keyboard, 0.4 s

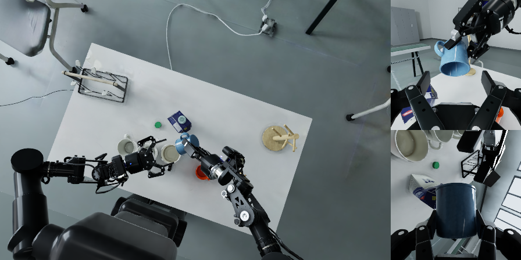R -21 947 11, -57 60 56, -58 -78 24, 60. L -93 958 -16, 95 -1 32, 32 -1 -95, 86. Camera 1208, 0 100 6, 100 0 0

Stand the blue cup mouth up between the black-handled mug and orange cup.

R> x15 L> d10 r1 w3
